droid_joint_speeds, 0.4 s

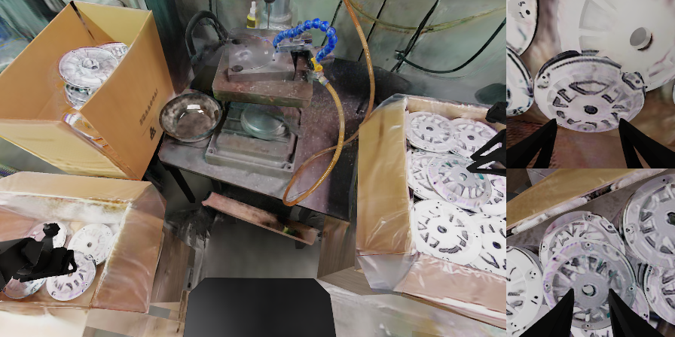R joints -13 65 14 -80 -62 55 63, 474 -450 260, 21 29 -93, 79 -61 -2, 35. L joints 0 -45 -15 39 47 -16 -52, 289 583 -45, -13 3 -99, 19 -98 -6, 63. Torso joints 33. Base. Camera 218 25 668, 51 0 -86, 1 -100 0

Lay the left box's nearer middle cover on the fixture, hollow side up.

[0.35, 0.08, -0.29, -0.46, -0.28, -0.39, -0.19, 0.65, 0.15, 0.08, -0.09, -0.29, -0.09, -0.07, 0.12, 0.36, 0.000, 0.000, 0.000, 0.000]
